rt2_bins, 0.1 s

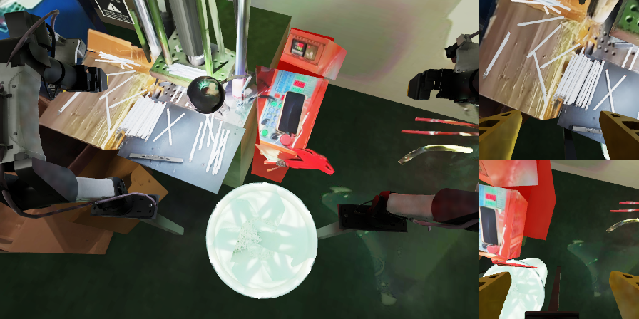R 269 -445 302, 47 1 -88, -1 -100 -1, 94. L 286 463 247, 44 2 -90, 6 -100 1, 73. Camera -146 20 838, 36 2 -93, 5 -100 0

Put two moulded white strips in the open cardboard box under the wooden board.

0 128 128 128 128 128 128 0 131 132 117 128 128 132 100
